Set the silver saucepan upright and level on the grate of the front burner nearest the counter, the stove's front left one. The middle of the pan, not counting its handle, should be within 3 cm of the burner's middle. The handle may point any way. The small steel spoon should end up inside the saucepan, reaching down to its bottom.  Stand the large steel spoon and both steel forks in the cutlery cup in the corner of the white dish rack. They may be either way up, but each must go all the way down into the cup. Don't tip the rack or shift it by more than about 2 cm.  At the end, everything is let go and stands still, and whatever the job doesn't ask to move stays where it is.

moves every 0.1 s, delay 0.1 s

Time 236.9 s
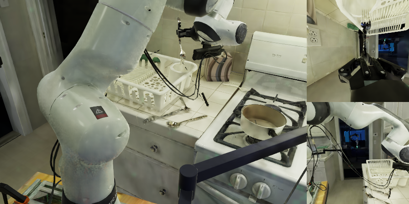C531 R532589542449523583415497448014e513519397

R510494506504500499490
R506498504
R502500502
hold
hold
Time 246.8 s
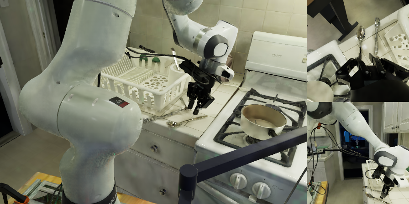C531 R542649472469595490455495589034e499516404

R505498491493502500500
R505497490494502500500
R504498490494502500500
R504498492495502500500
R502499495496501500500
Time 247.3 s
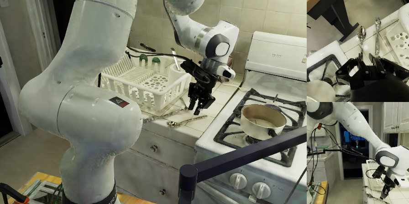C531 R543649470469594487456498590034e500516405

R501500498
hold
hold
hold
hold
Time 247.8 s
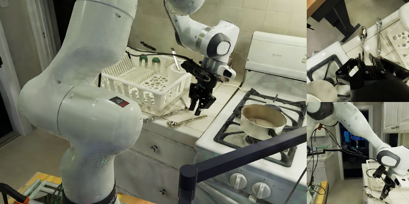C531 R543649469469594484456501590034e500517406

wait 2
R499502500
R499505501
R499508501
R499509502
R500511503
R500511504501499499500
R501512504
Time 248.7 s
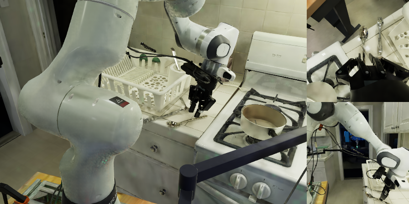C531 R543651469468593483456501590034e500518406

R501510505
R502510505
R503510505503499499500
R503510505503499499500
R503511505503499499500
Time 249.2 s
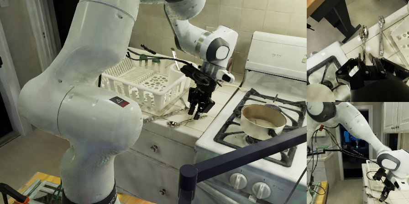C531 R542654468468593482456502590034e501520408

R503511506503499499500
R503512506504499499500
R503512506504499499500
R502512506504499499500
R502509506504499499500
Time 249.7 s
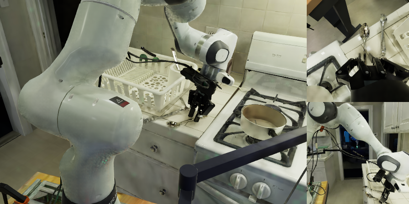C531 R543656468468593482456503590034e501521409

R502507507504499499500
R501505507504499499500
R501505507504499499500
R501505506504499499500
R501505506504499499500
R500505505503499500500
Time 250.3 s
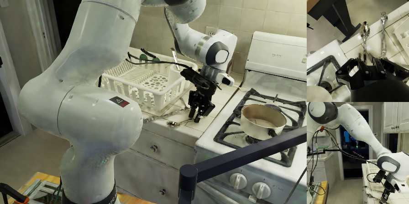C531 R543657469469594482456502590034e501521409

R499505503
R499505502
R499505502
R498505502
R498505501
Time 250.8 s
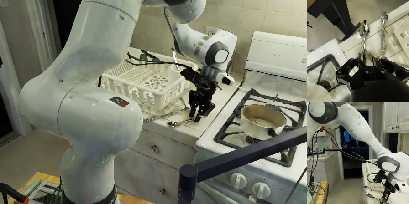C531 R543657470470594483455502589034e501521409

R498505501502501501467
R498505501502501501467
R499505500501501500471
R501506496500501500479
R501506494500501500488
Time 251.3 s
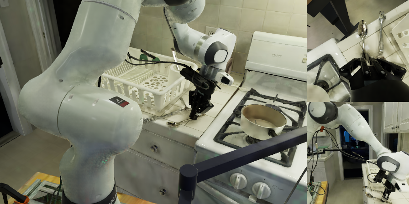C531 R543657471470594485455500589011e501521409

R500506495500500500492
R499506495500500500492
R499506495500500500492
R499506495
R499506495
R499506495
R499506495
R500493495
R500480494
R500464494
R500448495
R500433497502498494492
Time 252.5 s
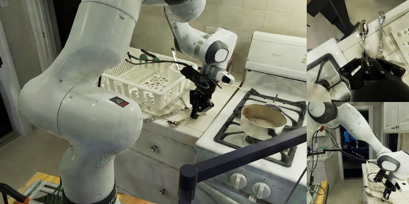C531 R544653472470594486455499589009e500519407

R499425498503496487492
R496423501504496482492
R492426505506496478492
R491432510508497477492
R492436512510498477492
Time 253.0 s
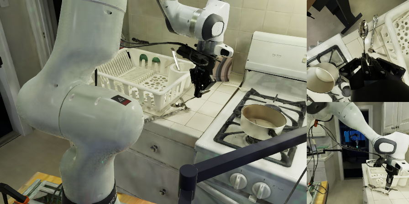C531 R546632478489599491449502586009e493509399

R494441515511500477492
R496443517512501477492
R496446521512502478492
R496449524512503478492
R497453528513504478492
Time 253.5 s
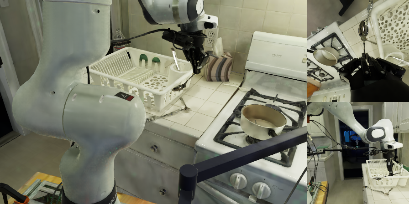C531 R546612489519598506447505585009e483500390

R497456532513505478492
R498462533513506480492
R499466534513506481492
R502472526510506485492
R505474530510507484492
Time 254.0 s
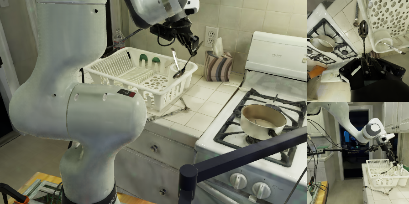C531 R543600503544588520451505587009e479499388

R507476536511508483492
R508481532510507485492
R507484538510508484492
R508485542511509482492
R509486535509508485492
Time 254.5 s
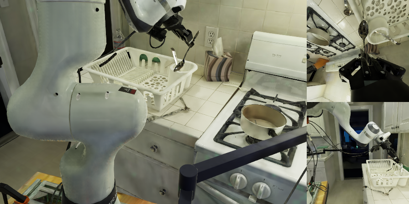C531 R542595515560576527456502590009e477501393

R509488535508509484492
R510488532508510484492
R511487531508510483492
R510487524506509486492
R510488521506508488492
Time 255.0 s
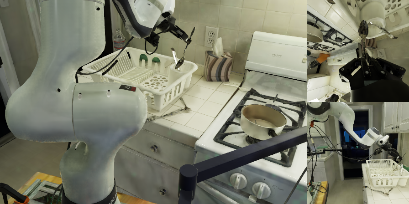C531 R541596527572563529462500593009e473507403

R511487518505507490492
R511486516505507490492
R511486514504506491492
R510485512504506491492
R509485511504506491492
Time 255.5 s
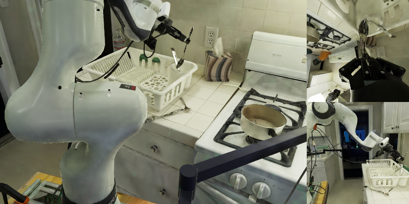C531 R541598533577557528466499594009e471512410

R508485511504506491492
R508485511504506492492
R508484508504505493492
R509483505503504493492
R509482502503504494492
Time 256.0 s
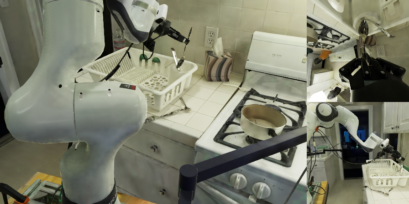C531 R541600536580554527468499595009e470516413

R509481500502504494492
R508480500502504495492
R508481500502504495492
R506484500502503496492
R503490500502502497492
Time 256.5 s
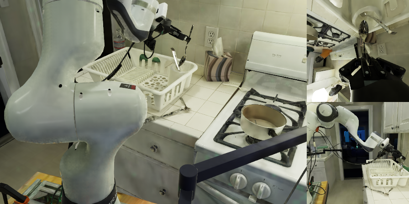C531 R543596537582551526471499596009e469516413

R502496499
hold
hold
hold
hold
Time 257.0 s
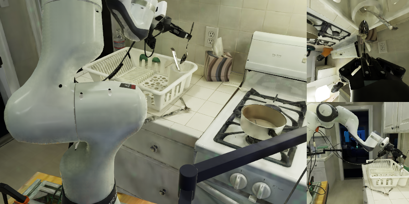C531 R544594537583549526472498596009e469516414

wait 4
R499516500
R498531500
R498537500
R497545500
R497544502
R497541503
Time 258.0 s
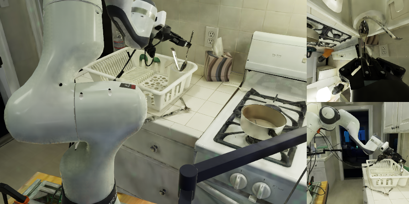C531 R544605536584548524473499596009e468520417

R498528504
R498523505
R499518506501498502492
R499517507501498502492
R499517508501498502492
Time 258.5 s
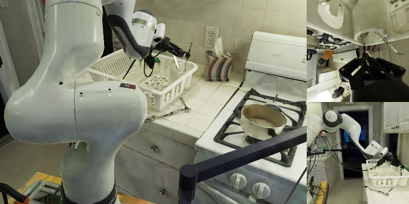C531 R543616535584548523474499596009e468524420

R500516508501498502492
R500516508
R500515507
R501515507501498501492
R501516506
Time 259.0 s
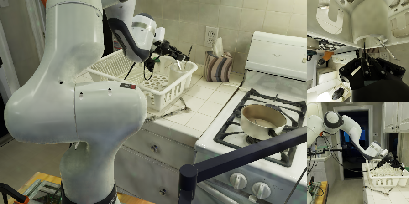C531 R543619535584548524473499596009e467526422

R501516506501498502492
R500516505501498502492
R499516505500498503492
R499516505500498503492
R499516505500498503492
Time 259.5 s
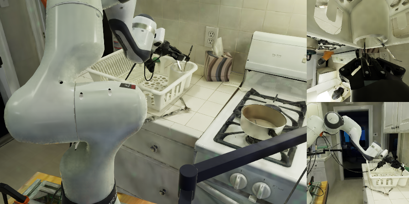C531 R543619536585547524473499596009e467527422

R499515504500498503492
R499515504500498503492
R499515504500498503492
R499515504500498503492
R499515504500498503537
R499515504500498503537
R499515504500498503535
R500509504501499502526
R501501504501499501518
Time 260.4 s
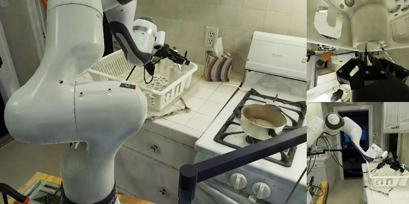C531 R543624536584549525472499596036e467528423

R501495504501500501510
R501494502
R500496500
R499499498
R498500497
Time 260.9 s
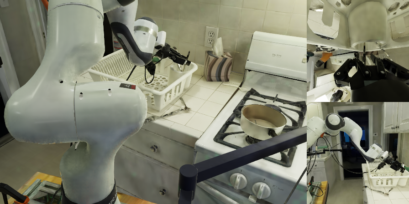C531 R543623537583549526471498596046e468529423

R498501497
R498500497
R498500497
R499500498
R486493494
R474485490
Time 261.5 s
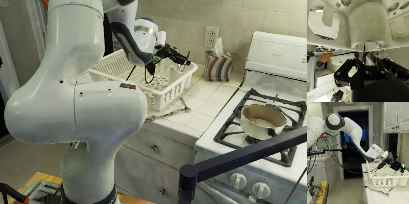C531 R543623537583549526472497596046e467528423

R468481487
R465479476499497503500
R466480465498494505500
R473483462498494505500
R474484458498491507500
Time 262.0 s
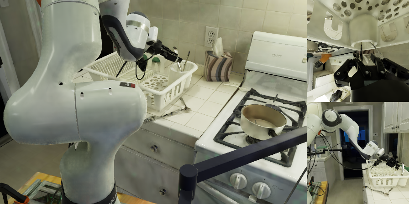C531 R532618534580552529468496595046e465521418

R473485455499490508500
R470485453499489509500
R476488460499492507500
R475488459499493506500
R473489458499492506500
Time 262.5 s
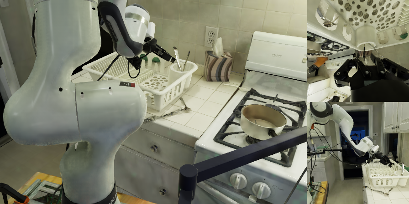C531 R523614523571560537458494591046e467508405

R471490455498491507500
R477491462499493505500
R478491460498494505500
R477491458498494505500
R474492455497493506500
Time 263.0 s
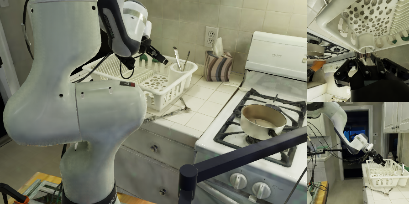C531 R513611509561567541451492587046e469499390

R480493463498494504500
R481494460498495504500
R481496458497495504500
R478498454497495505500
R483498462497496504500
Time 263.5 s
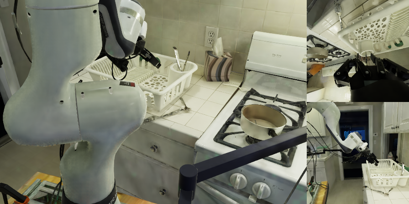C531 R505610497554573542447491584046e472494378

R484502460497497504500
R485506457497498504500
R483510453496499505500
R487508462497499504500
R491514463497500504500
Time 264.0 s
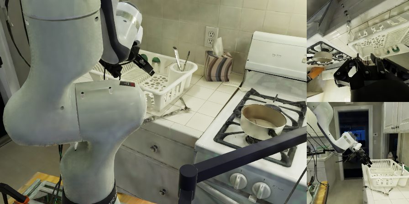C531 R499613483549577541445491583046e474492368

R495520463496501504500
R496528461496501504500
R499523470497501504500
R504528476497503504500
R509533482498504503500
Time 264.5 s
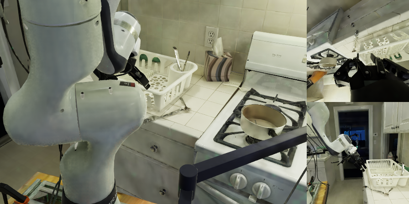C531 R496620472545581537445494583046e475491364

R511541484497505503500
R511536489498505502500
R512541495497506502500
R513543501497506502500
R514544506497506502500
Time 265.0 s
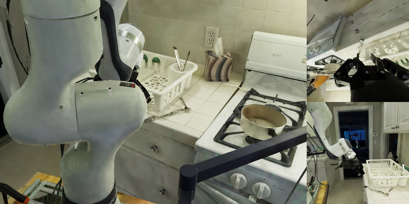C531 R497633466543585530449495586046e474493372

R515541509498506502500
R514537512498506501500
R513532513498505500500
R512527513499505500500
R511523511499505500500
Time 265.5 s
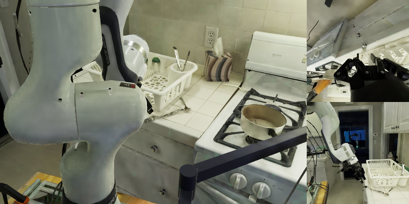C531 R499643467543587525453498588046e472496384

R509520510500505500500
R508517509500505501500
R508516508500505501500
R508515507500504501500
R508515507500504500500
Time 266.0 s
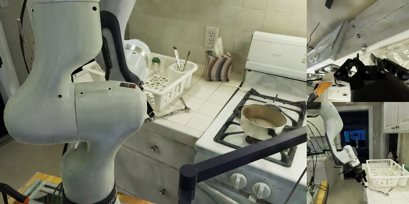C531 R500649469543588522455499590046e471499391

R507513506500504500500
R505510506500504500500
R504508505500503500500
R504506504
R505505504
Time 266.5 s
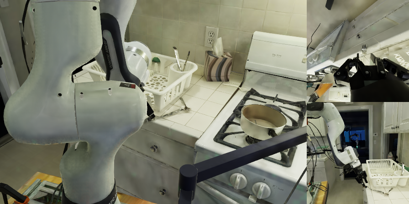C531 R501651469543588521457499590046e471501394

R505505503
R504505503
R503504502
R501503502
hold
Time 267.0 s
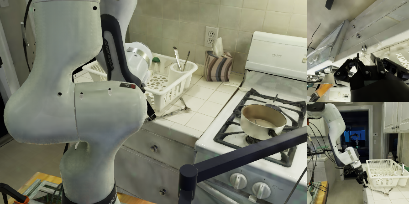C531 R502652470543588520458500591046e471502395

hold
hold
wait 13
R501501499500501499500
R502504499500502498500
R503507499500502497500
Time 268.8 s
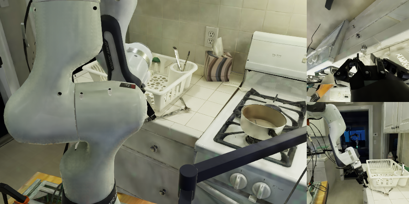C531 R502652471543588520459499591046e471502396

R503509499500502497500
R503511499500501497500
R503512500499501497500
R503513502499500497500
R503513503500500497500
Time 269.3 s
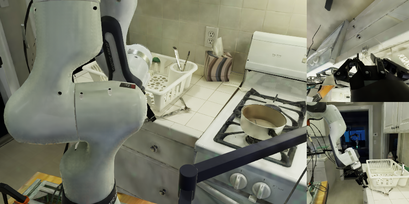C531 R502654469544588520461499592046e470503397

R502513504
R502511505
R501509505
R501507505
R500505505
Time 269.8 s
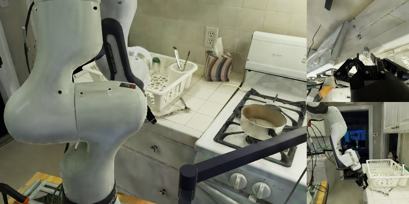C531 R503656469545587520461499592046e470504399

R500505505
R500505505
R500505504
R500504503
R501502501
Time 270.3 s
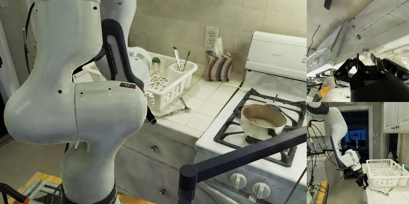C531 R502657470545587520461499592046e470505400

R500500500500500500500
hold
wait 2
R500500500500500500460
R500500500500500500460
R500498499500500500460
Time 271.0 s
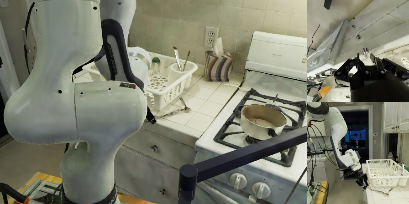C531 R502657470545587520461499592033e470505400

R500497499500500500467e501498497
R500498498500500500476
R500498498500500500476
R500498498500500500476
R500498498
R500498498
R500498498
R500498498
R503485494
R505472491
R509457482
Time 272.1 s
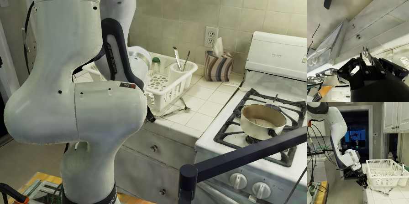C531 R502656470545587521461498592024e470504398

R514446472
R519434465
R521426460
R518429465499507505490
R514436470500514509490
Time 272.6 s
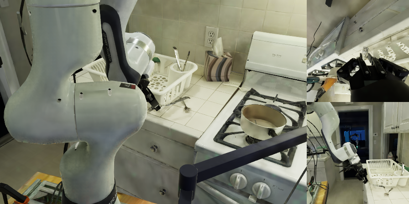C531 R509635465546586521463497593024e475495378

R511446478501518512490
R510454484502520514490
R510459491502520515490
R511461497503521515490
R512462506504520515490
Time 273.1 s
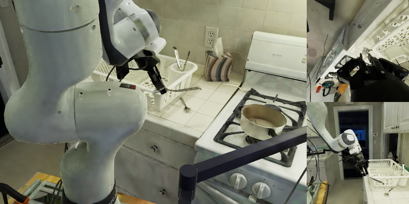C531 R513618462538591515488489599024e478491358

R512462513505520514490
R511465520506520515490
R511467524507520515490
R511470528508519515490
R511472531509519515490
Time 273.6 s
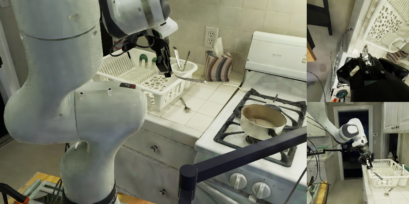C531 R518605468526595517518478596024e480491353

R511476535509518515490
R511479538510518515490
R511482542511518515490
R512484546512518515490
R513486550514517515490
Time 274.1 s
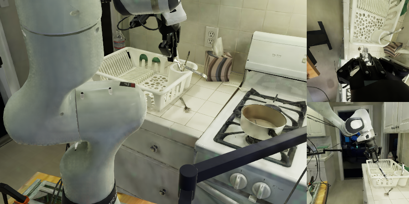C531 R521595480513596526546471584024e481491357

R514487551514516515490
R515489552515515515490
R515489553516514515490
R516490553516513514490
R516491553516513514490
